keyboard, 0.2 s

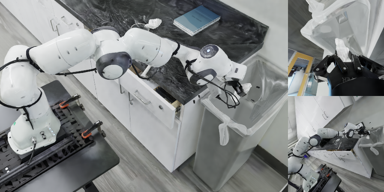R 452 1016 906, 59 80 12, -21 0 98, 48. Camera 1008, 0 76 65, 100 0 0

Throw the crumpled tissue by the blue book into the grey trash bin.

> a1 r1 e1 z39
